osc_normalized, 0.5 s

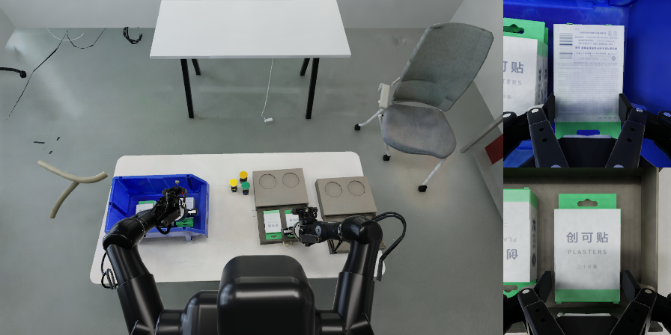R 389 -207 23, 31 3 -95, 8 -100 -1, 82. L 446 279 57, 26 -2 -97, 9 -100 5, 69. Camera 1 8 1275, 49 -2 -87, -1 -100 1

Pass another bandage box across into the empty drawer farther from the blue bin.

[-0.010, 0.047, 0.208, 0.230, 0.084, -0.080, -0.84, -0.038, -0.165, 0.451, -0.336, 0.087, 0.092, -0.46]
